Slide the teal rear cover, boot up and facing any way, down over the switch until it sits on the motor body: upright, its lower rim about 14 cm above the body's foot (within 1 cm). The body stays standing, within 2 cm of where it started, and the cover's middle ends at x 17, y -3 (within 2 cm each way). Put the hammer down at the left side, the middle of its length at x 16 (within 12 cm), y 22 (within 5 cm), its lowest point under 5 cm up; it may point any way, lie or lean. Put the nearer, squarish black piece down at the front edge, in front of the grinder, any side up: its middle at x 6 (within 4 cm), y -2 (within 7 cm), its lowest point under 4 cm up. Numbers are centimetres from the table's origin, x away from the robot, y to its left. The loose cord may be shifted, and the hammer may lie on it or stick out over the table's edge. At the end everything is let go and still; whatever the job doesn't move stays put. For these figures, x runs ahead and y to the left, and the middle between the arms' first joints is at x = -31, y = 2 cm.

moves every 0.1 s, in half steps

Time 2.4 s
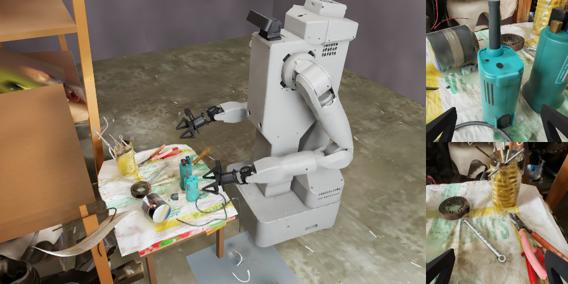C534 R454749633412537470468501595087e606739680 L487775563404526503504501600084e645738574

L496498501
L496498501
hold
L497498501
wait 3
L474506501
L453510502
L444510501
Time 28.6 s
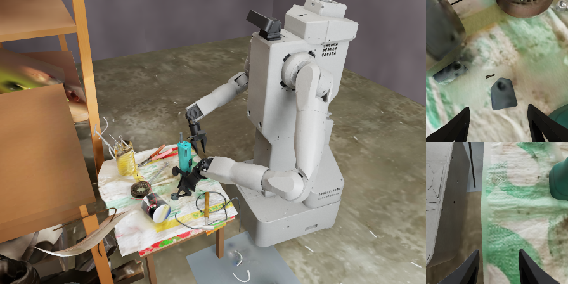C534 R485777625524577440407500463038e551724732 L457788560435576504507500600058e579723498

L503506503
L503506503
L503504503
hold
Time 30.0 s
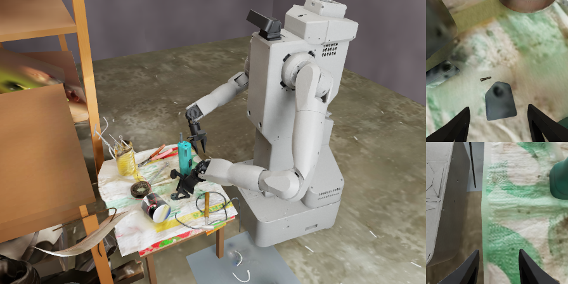C534 R485777626524577441407500463038e551724732 L455793562436577504505500600057e577725501

L490510503500500500495
L488512498
L488512504
L489512507
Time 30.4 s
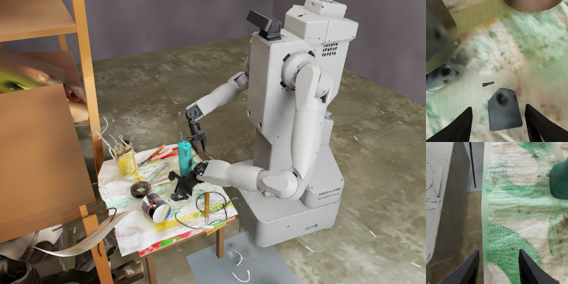C534 R485777626524577441407500463038e551724732 L453796561436577503504500600053e575725502

L489510507
L492508504
L495504502499502502460
L497500503499502502460
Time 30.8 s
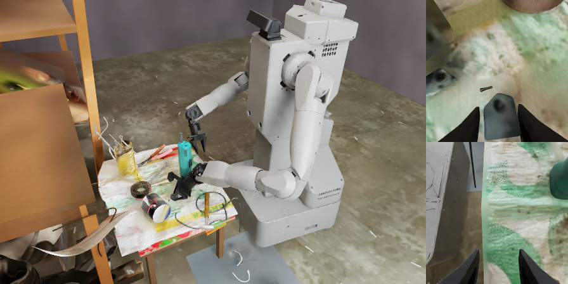C534 R485777626524577441407500463038e551724732 L452797561436576503505500600035e574726503

L499500502500500500462
L501502503500500500469
L501500503500500500469
L501500503500500500470
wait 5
L510464502500510500490
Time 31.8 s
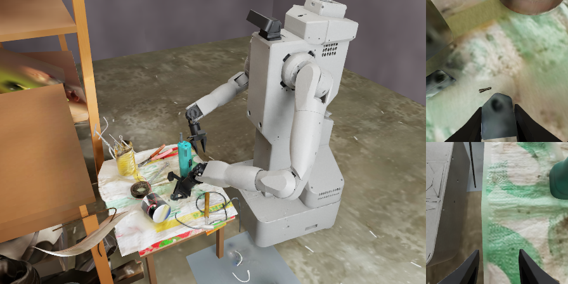C534 R485777626524577441407500463038e551724732 L452796562436576504506500600031e574725502

L521428501500518500490
L543432499500522500490
L557460484497520501490
L559484485497518501490
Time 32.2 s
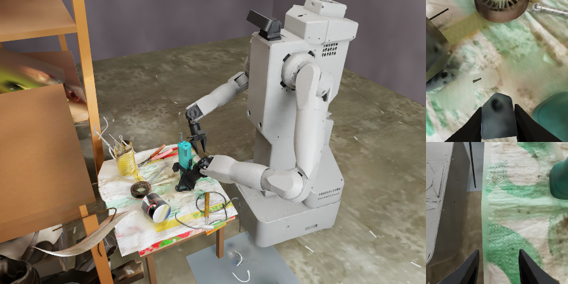C534 R485777626524577441407500463038e551724732 L460785564436576514520499598031e579720493

L570496493499518497490e551480465
L572490496498518499490e555480467
L568490501500516500490
L570492502499518497490
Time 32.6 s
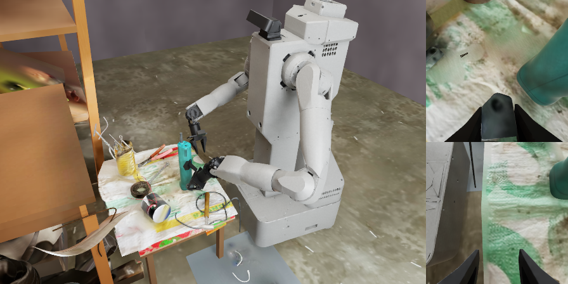C534 R485777626524577441407500463038e551724732 L473783565439576522533499594031e588715487

L571492502498520499490
L563490503500520500490
L558494515500522500490
L559498525498524499490
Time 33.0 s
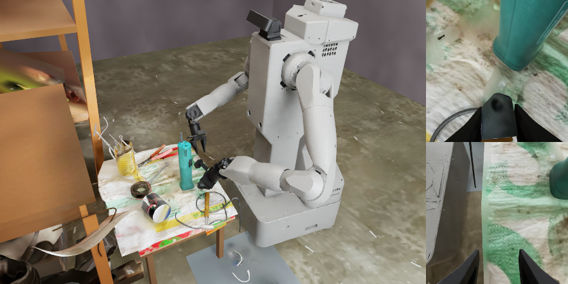C534 R485777626524577441407500463038e551724732 L486783568444577531548500588031e593710482

L541496523500518500490e519494494
L521502535499516502490e506508506
L517512553499518502490
L523518559501518498490
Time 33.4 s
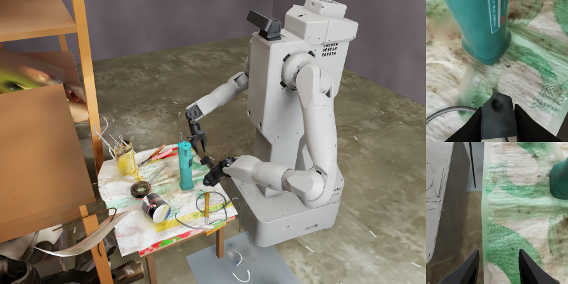C534 R485777626524577441407500463038e551724732 L492784577448576538559500581031e594711482

L509518563501520498490
L497522554499518502490
L487520547499516502490
L492512533500510500490
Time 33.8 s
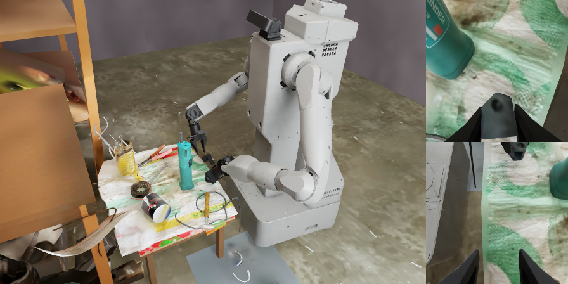C534 R485777626524577441407500463038e551724732 L493788587453577544568499573031e589715486

L494516517
L495524509
L498530506500502500490
L500526506
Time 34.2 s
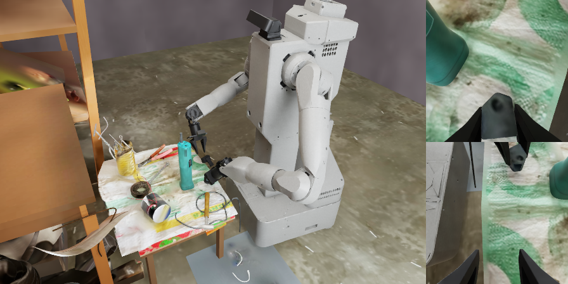C534 R485777626524577441407500463038e551724732 L492793589454577544569500572031e587717488

L501518509e504514512
L500516506e506512513
L506518506
L502516505
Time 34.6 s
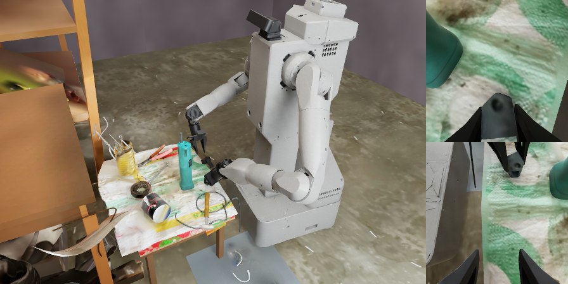C534 R485777626524577441407500463038e551724732 L492795590454577545569500572031e587718490

L502516505
L502512505
L503506503
L502504501
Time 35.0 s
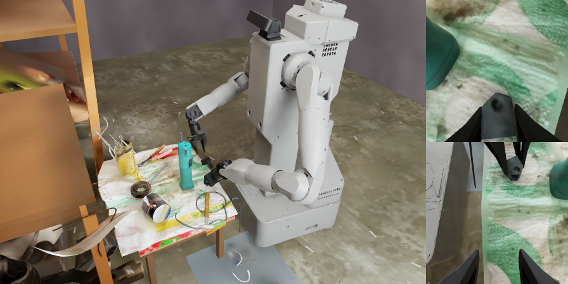C534 R485777626524577441407500463038e551724732 L492797591453576545569500572031e587719491

L504504501
L504504501
L502504501
L503504499
L503504499
L503502499
hold
L503502499498502499530
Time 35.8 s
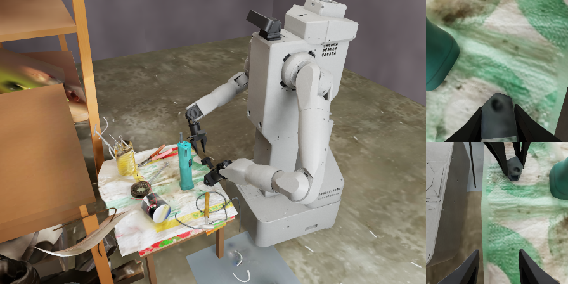C534 R485777626524577441407500463038e551724732 L492797591453576545569500572032e587719491

L503502499500502500530
L500502500500500500526
L492494497499500502507
L496496499
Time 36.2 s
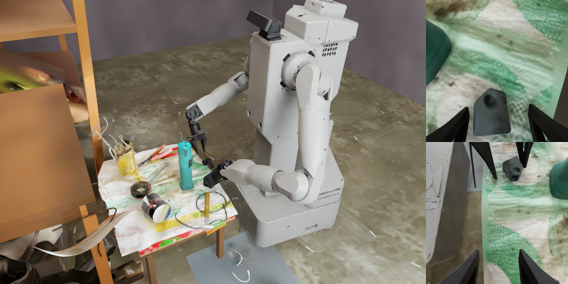C534 R485777626524577441407500463038e551724732 L494798592455577546570499571059e587719490

L496496499
L498496499
L508452490
L521410478
L526382469
L526388458
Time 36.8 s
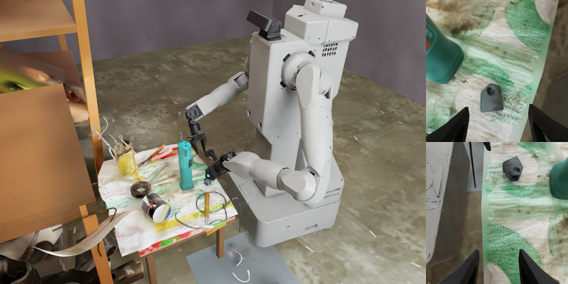C534 R485777626524577441407500463038e551724732 L497781588455576546570499571059e590713485

L518438474
L508480490e515494493
L503504499e507506505
L509506505
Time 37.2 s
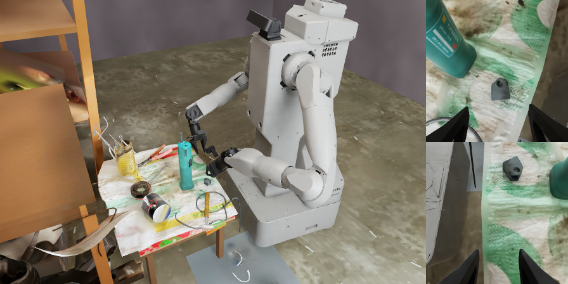C534 R485777626524577441407500463038e551724732 L497775585453576545570501572059e593710481

L507504505
L505502504
hold
hold
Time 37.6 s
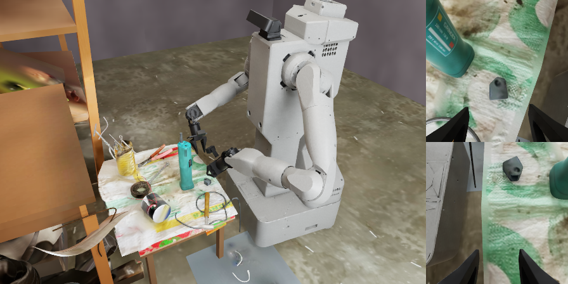C534 R485777626524577441407500463038e551724732 L498775585454576545570500571059e594710481

hold
hold
hold
hold
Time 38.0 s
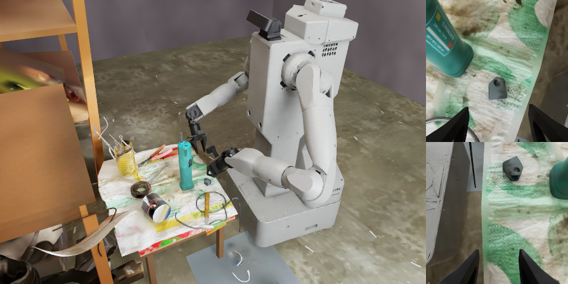C534 R485777626524577441407500463038e551724732 L498775585454576545570500571059e594710482

hold
hold
hold
hold
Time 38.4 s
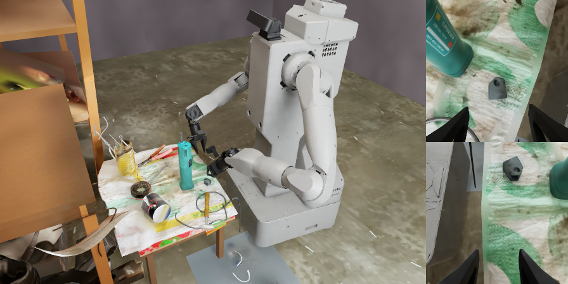C534 R485777626524577441407500463038e551724732 L498775585454576545570500571059e594710482

hold
hold
hold
hold
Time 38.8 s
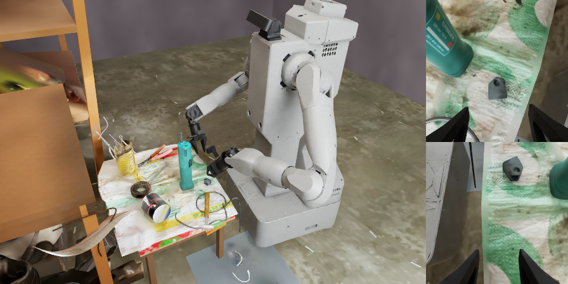C534 R485777626524577441407500463038e551724732 L498775585454576545570500571059e594710482

done
